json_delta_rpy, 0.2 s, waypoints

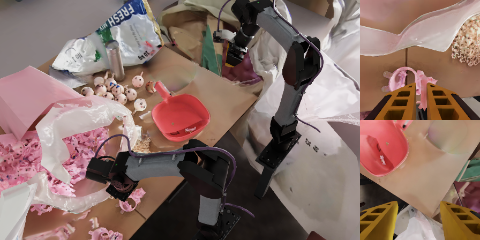R 316 -286 234, 30 28 -91, 51 -85 -9, 54. L 300 300 91, 27 -19 -94, 4 -98 21, 9. Camera -165 580 1137, 39 -46 -80, -77 -64 0

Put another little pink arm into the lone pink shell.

{"right": {"position": {"x": 0.0, "y": 0.1, "z": 0.2}}, "left": {"position": {"x": -14.2, "y": 19.1, "z": -11.0}, "rotation": {"roll": -3.5, "pitch": -2.0, "yaw": -13.1}, "grip": 0.00}}
